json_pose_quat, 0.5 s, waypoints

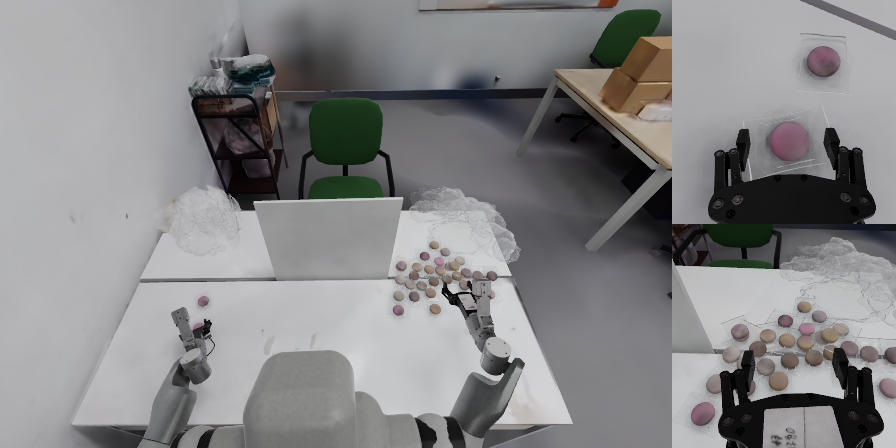R 422 -445 228, 96 0 -28, 1 -100 3, 70. L 411 448 46, 72 39 -57, 48 -88 1, 67. Camera -73 -46 1124, 66 -2 -75, -5 -100 -2
{"right": {"position": [0.422, -0.445, 0.228], "rotation": [0.008, 0.799, 0.011, 0.601], "gripper": 0.070}, "left": {"position": [0.411, 0.448, 0.046], "rotation": [0.113, -0.859, -0.222, -0.448], "gripper": 0.067}}

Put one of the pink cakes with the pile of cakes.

{"left": {"position": [0.417, 0.452, 0.038], "rotation": [0.111, -0.861, -0.226, -0.443], "gripper": 0.068}}
